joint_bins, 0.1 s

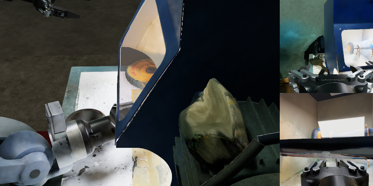R joints -66 70 -7 82 11 31 15, 490 -36 105, 93 36 8, 36 -93 0, 25. L joints 123 -80 -35 -134 -8 -7 3, 305 212 220, 96 -13 -24, -14 -99 -1, 103. Camera 413 -590 546, 2 81 -59, 100 -3 0

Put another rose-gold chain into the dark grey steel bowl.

134 132 128 123 129 128 127 63 128 128 128 128 128 128 128 255
